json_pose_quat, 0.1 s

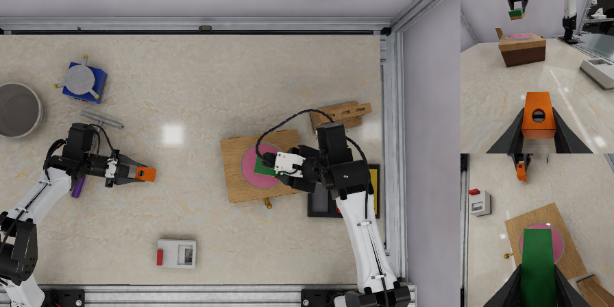R 369 -227 177, 4 59 -81, 98 -19 -9, 44. L 356 137 49, -17 -95 -27, -98 18 0, 36. Camera 355 -94 1230, 5 -1 -100, 0 -100 1
{"right": {"position": [0.369, -0.227, 0.177], "rotation": [0.228, -0.741, -0.596, -0.210], "gripper": 0.044}, "left": {"position": [0.356, 0.137, 0.049], "rotation": [0.464, 0.512, -0.610, 0.388], "gripper": 0.036}}

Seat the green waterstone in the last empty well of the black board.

{"right": {"position": [0.366, -0.256, 0.182], "rotation": [0.177, -0.825, -0.493, -0.211], "gripper": 0.000}, "left": {"position": [0.355, 0.138, 0.039], "rotation": [0.459, 0.514, -0.615, 0.383], "gripper": 0.000}}
